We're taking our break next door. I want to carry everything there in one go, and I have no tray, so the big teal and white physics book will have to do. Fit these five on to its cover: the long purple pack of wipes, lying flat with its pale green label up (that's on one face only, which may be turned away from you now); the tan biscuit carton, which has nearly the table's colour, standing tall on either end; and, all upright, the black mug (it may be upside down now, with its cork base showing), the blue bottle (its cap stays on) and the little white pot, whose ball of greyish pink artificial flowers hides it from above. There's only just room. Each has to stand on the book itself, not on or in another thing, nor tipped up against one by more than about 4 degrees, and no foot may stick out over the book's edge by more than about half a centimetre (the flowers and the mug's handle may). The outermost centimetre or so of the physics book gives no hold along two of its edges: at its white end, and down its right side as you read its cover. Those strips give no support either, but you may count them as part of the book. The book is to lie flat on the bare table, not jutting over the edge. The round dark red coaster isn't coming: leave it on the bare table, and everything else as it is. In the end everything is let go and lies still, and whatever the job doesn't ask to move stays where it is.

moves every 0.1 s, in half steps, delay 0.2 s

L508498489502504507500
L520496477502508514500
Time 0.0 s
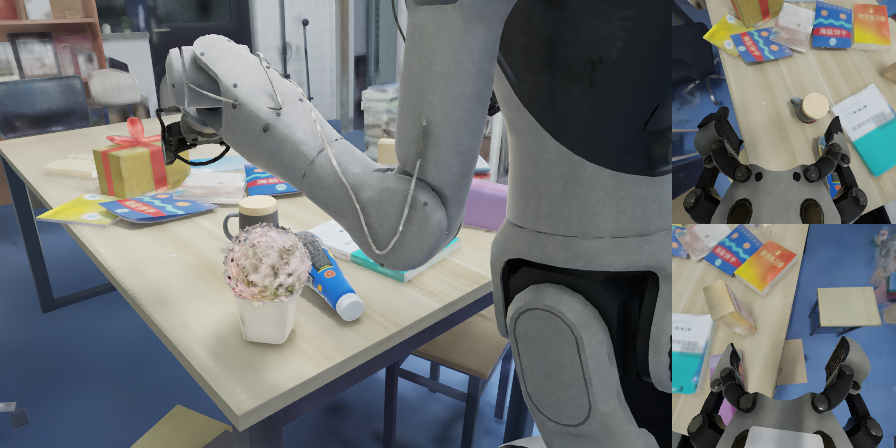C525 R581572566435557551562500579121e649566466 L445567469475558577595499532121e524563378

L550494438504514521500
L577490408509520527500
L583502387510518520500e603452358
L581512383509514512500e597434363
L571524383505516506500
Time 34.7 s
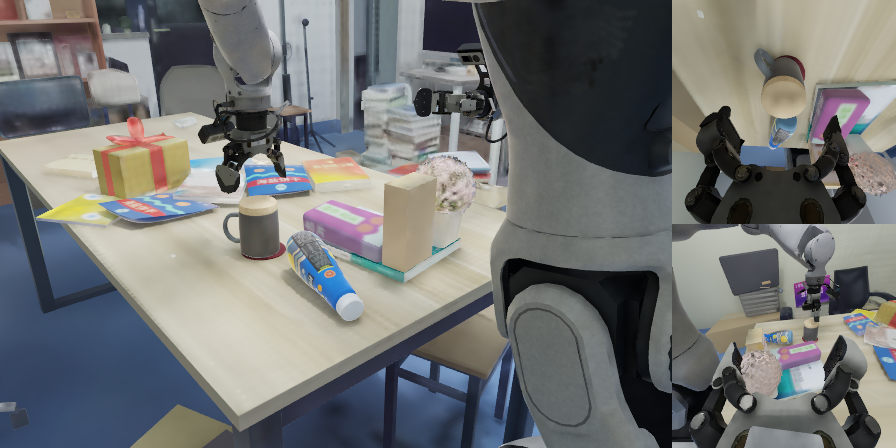C525 R549555510419489443442508581117e661520518 L463593486500600500572500570118e468489419

hold
L500514500
L500528500
L501542498
L501546498500498500500
L501544498
L501540498
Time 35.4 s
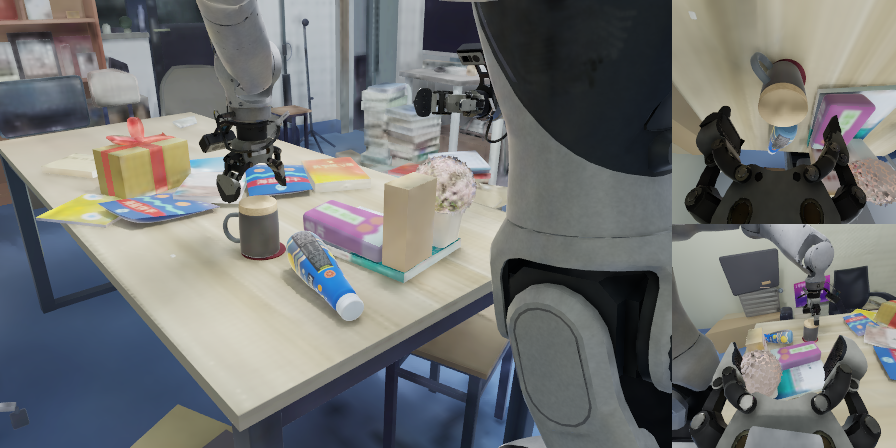C525 R549555510419489443442508581117e661520518 L463600487500600501571500570118e469493420

L501530498500500500460
L501520498500500500460
L500508500500500500460
L500502500500500500460
L498502499500500500460
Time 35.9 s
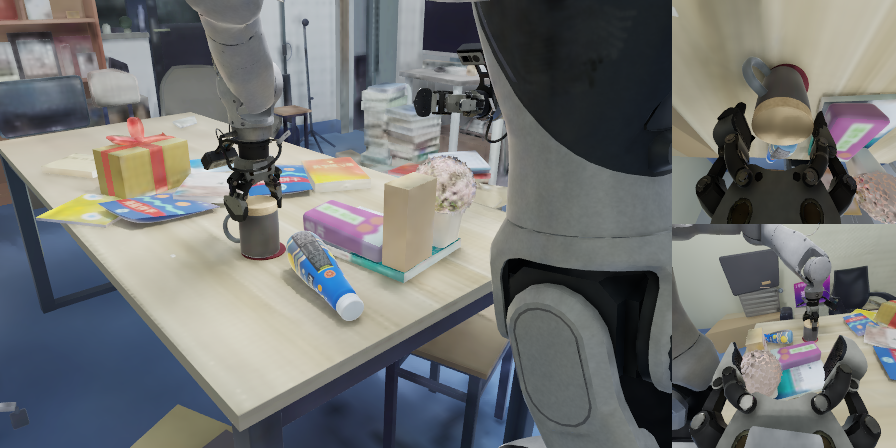C525 R549555510419489443442508581117e661520518 L463606487500600501571499570082e470497421

L498502499500500500460
L498490499500500500460
L498478499
L505436496506500492490
L508396496509498484490
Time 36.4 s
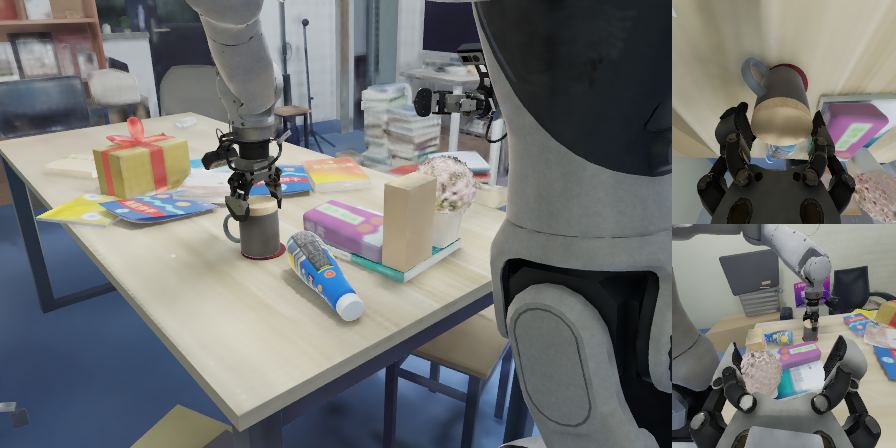C525 R549555510419489443442508581117e661520519 L464605487501600501571499570082e469496418

Re495486506 L521396499522496464490
Re494484508 L538414503536494447490e466502399
L550434498535490441490e472528401
L562442504533490440490
R486512502 L583442513534494438490
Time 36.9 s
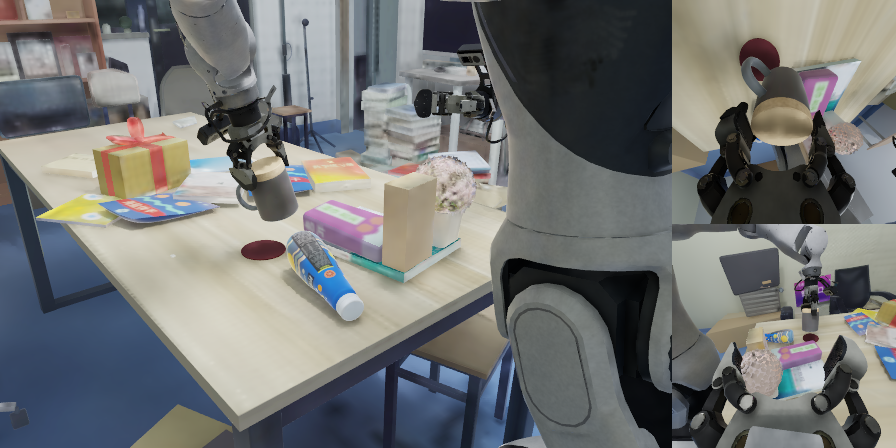C525 R549555510419489443442507581117e659520520 L474582487539588525559455567082e463493402

R472524504 L588444517533492440490
R448538503 L598448520530492437490
R429548501e421522518 L604448522530492437490
R422540491e418518515 L595456520529490439490e510566480
R421528485 L587460518527490438490e514576488
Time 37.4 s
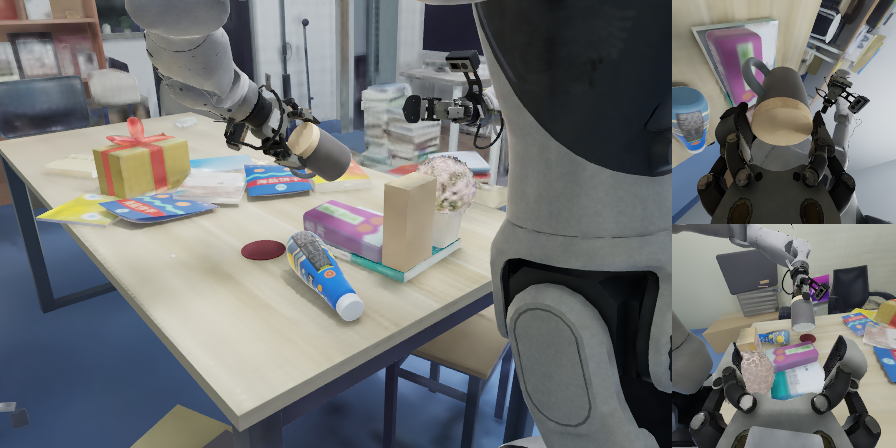C525 R540561511419488443442508581117e652523521 L496569492573549548522417552082e462502392

R441512485 L557474511522492449490
R464504485 L536488505515496464490
R485502493 L512496504506496482490
L504496501502500494490
L499492502
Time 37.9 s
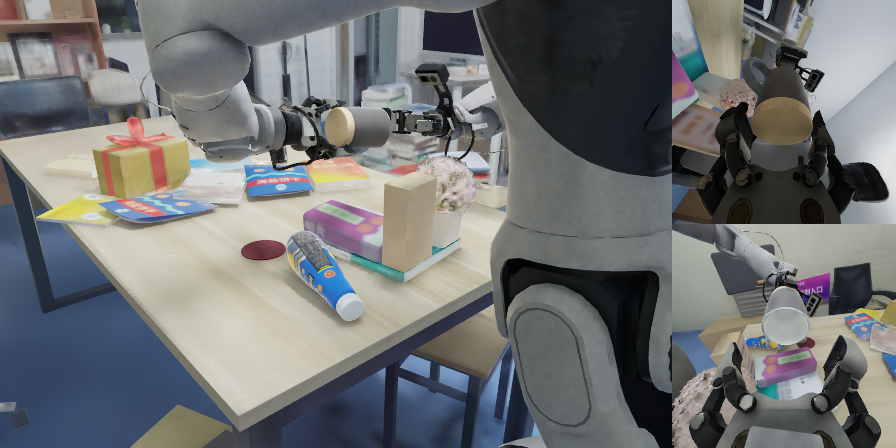C525 R527564507419488442441508581117e640526522 L509563495581510558485409537082e464514391

R502502504 L500492503
R502502504 L502494501
L502494501
L502494501
L502496501
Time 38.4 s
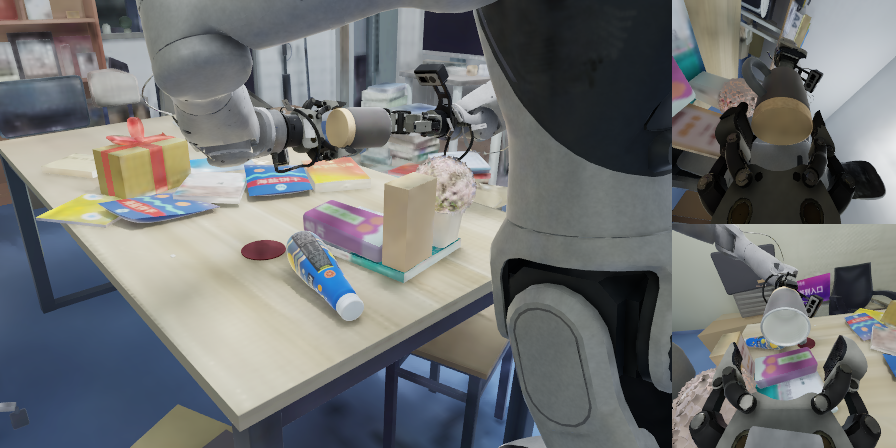C525 R527564507419489442442508581117e639526523 L509563495581510558485408537082e465515391

hold
hold
R488500493
R477500485501502498500
R466500472
R463496467
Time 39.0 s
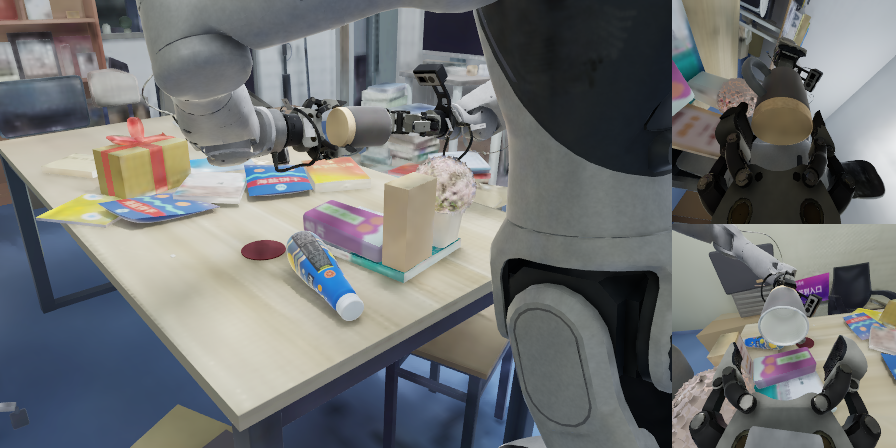C525 R525565507418490444443508582117e638526523 L509563495581510558485408537082e465515391

R463494467
R466494469
R475494476500498500460
R483494482500498500460
R492496491500498500460
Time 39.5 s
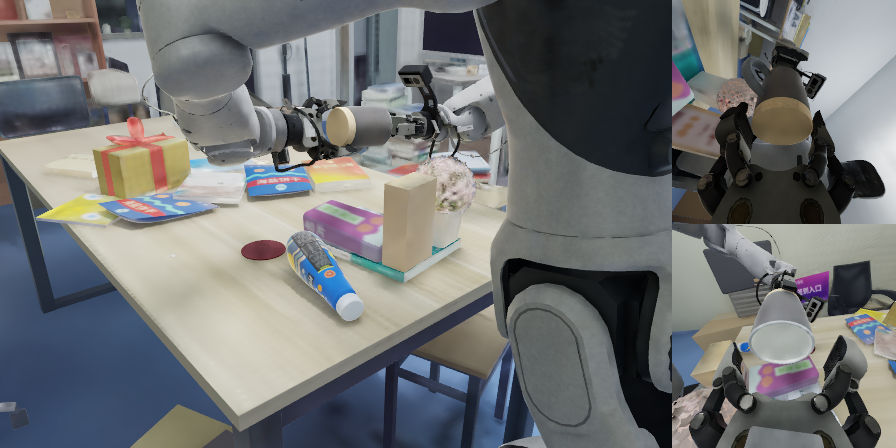C525 R517564501418490444443508582105e634527522 L509562495581510558485408537082e465515391

R495496494500500500460
R495496494499500502460
R496496495499498502460
R496494495e492494504
R496496495
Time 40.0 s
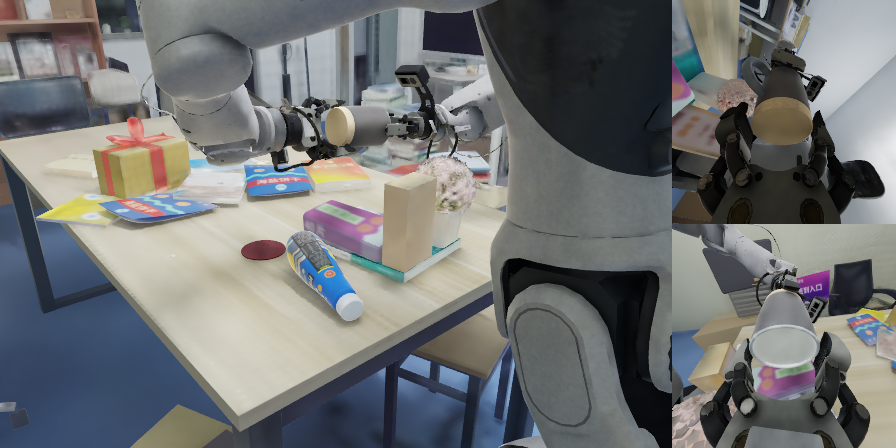C525 R517564500418491443443508582088e633527523 L509562495581510558484408537082e465515391

R496496495
R498496493
R498496493
R496496495
R496496495
R498496493
R498496493
R496496495 L501500498500500500520
R496496495 L501500498500500500520
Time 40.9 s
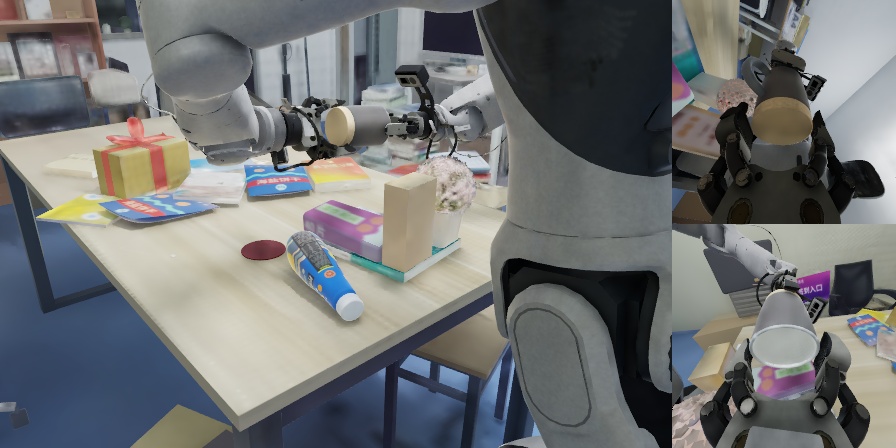C525 R517564500418491443443508582088e632527523 L508562495581509558484408537082e465515391

R498496493 L501502498500500500517
L496506499
L486506492
L477504485
L457516460
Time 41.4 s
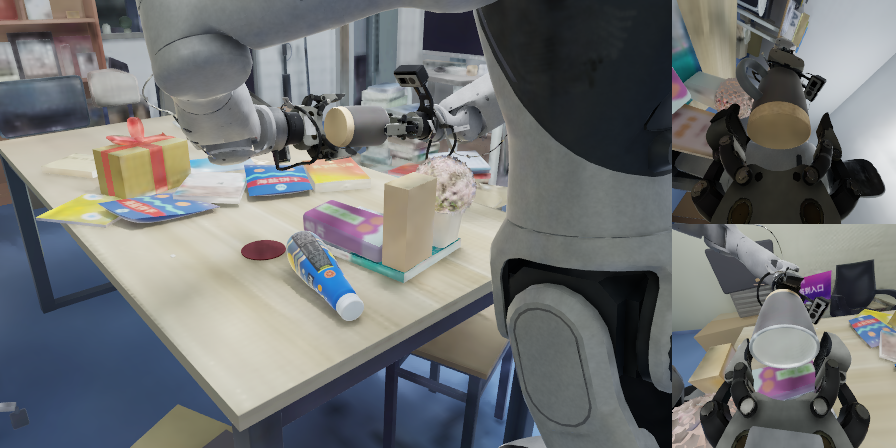C525 R516564499419490443442508581088e632526523 L509561495581509557484408536100e465515389

L446530439
R503506502506506489490e514476511 L451560412499496504500
R506512505510510477490e530464513 L466580396502494507500
R516524505516514459490 L477590382513488525495
R522530507518520446490 L481588380526482542495
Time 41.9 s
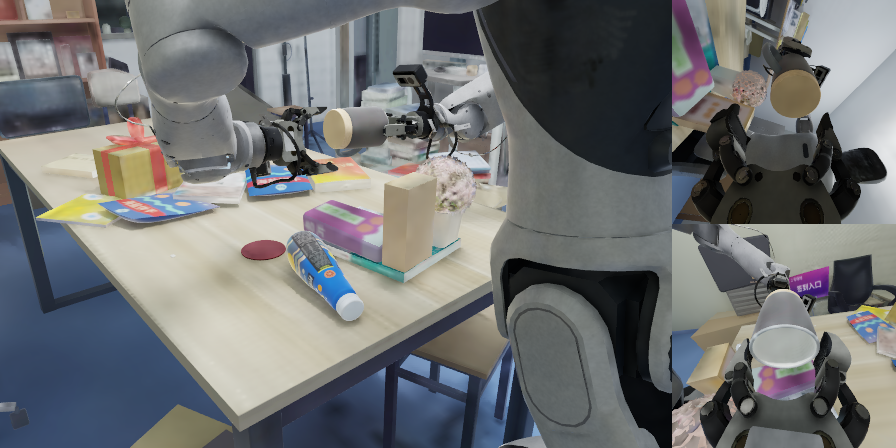C525 R516566499416499446446510584088e635523524 L500569479580508559486406532100e465514380

R528530506518522443490 L488570383528482546492e518478398
R528530506518522443490 L495562388525482547495e522476406
R526530502516522442490 L493544410520484540495
R524528501514522443490e494478505 L497536422515488534500
R520524500511522443490e472486507 L496526436510488530500
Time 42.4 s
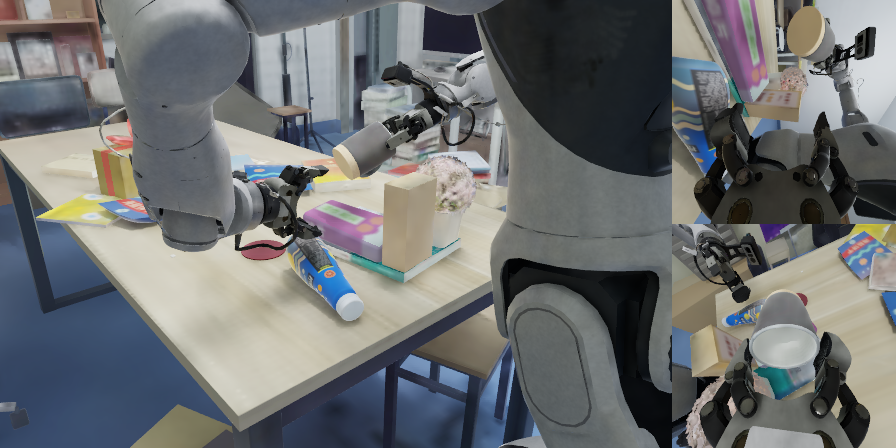C525 R522577503420552469474518595088e642511527 L496587453563522574524403508091e468510361

R514522501510524444490 L499524439505490526500
R510518497511522443490 L500522444506492525500
R508516496509522442490 L499520449506492525500
R504516501509522442490 L497520448502490527500
R503518502509524442490 L497520445501490528500
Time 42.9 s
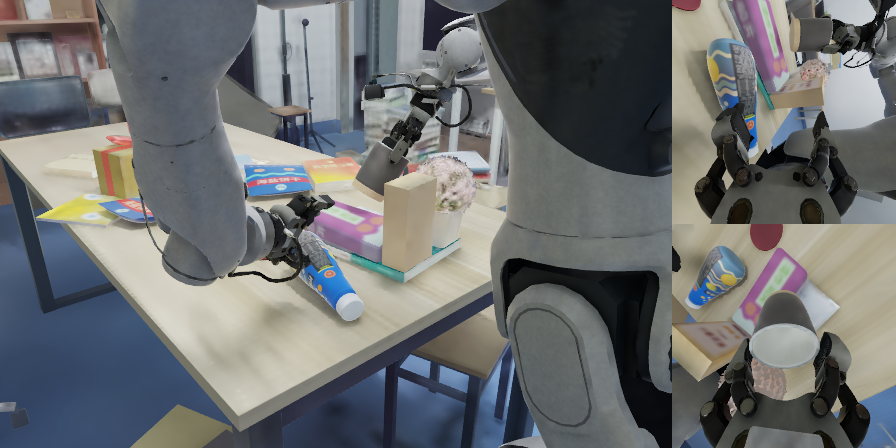C525 R528585504456589490507515599088e629506528 L494592440550529582548412502090e471503352

R506526499508524443490e383496476 L498522436500488533500
R505530496507524445490e381502465 L499526429499486537500
R500540493504514468490 L499526416494482548500
R497546490503502490490 L498528410489480554500
R506532495 L504522415482478554500
